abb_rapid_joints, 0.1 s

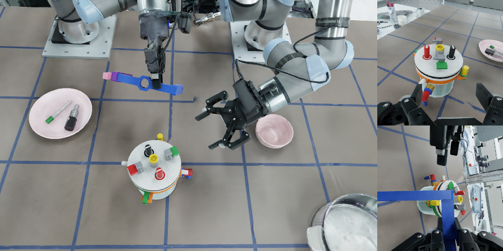R joints 127 -86 133 -184 -114 -58, 425 -33 236, 78 7 -63, 63 -16 76, 19. L joints -82 -106 -127 -18 31 -297, 541 88 184, 29 -82 -49, -92 -38 10, 82. Camera 876 14 801, -50 5 -86, 1 100 5
T_ROB_R: MoveAbsJ [126.5,-86.4,132.9,-184.0,-114.4,-57.8], vmax, fine, tool0;
T_ROB_R: g_MoveTo 18.9;
T_ROB_L: MoveAbsJ [-81.5,-106.4,-126.8,-18.5,30.7,-297.0], vmax, fine, tool0;
T_ROB_L: g_MoveTo 81.8;

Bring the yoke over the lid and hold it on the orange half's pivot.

T_ROB_R: MoveAbsJ [126.5,-86.4,132.9,-184.0,-114.4,-57.9], vmax, fine, tool0;
T_ROB_R: g_MoveTo 0.0;
T_ROB_L: MoveAbsJ [-82.8,-107.7,-121.1,-34.4,33.2,-290.0], vmax, fine, tool0;
T_ROB_L: g_MoveTo 81.4;
